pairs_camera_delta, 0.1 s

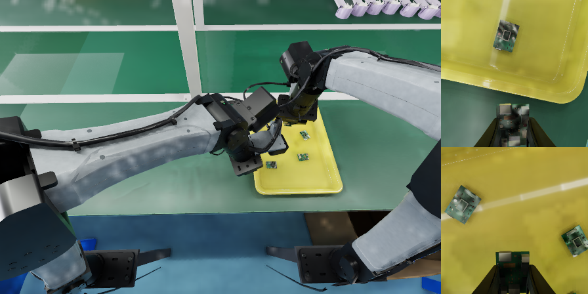R 211 -82 578, 9 28 96, 98 15 -14, 22. L 81 43 506, 36 39 85, 26 83 -49, 22. Camera 552, 1 -45 -89

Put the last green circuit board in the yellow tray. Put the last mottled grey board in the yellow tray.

R: position x=+14 y=-26 z=-1 rotation rx=+2.0 ry=-3.0 rz=-0.6 grip=-22 | L: position x=+48 y=-17 z=-10 rotation rx=+5.2 ry=+2.8 rz=-3.6 grip=-22
